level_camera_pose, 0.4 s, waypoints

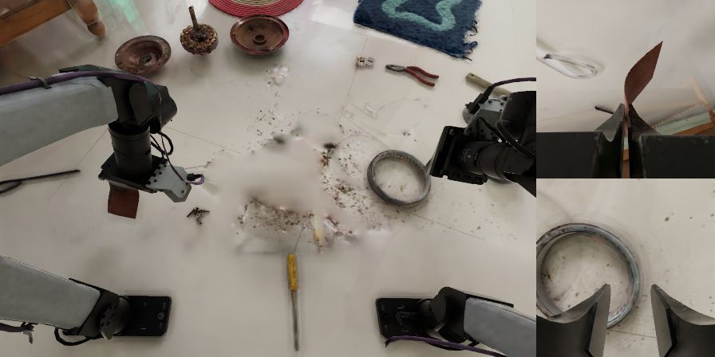R 383 481 243, 12 81 57, 98 0 -21, 41. L -314 469 196, -32 92 -24, -16 -30 -94, 3. Camera 551, 0 91 41, 100 0 0
R596620311512581557598500479041 L422617299468592476484470406003

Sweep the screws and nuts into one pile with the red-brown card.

R596620311513581557598500479040 L416618295472585455482449416000
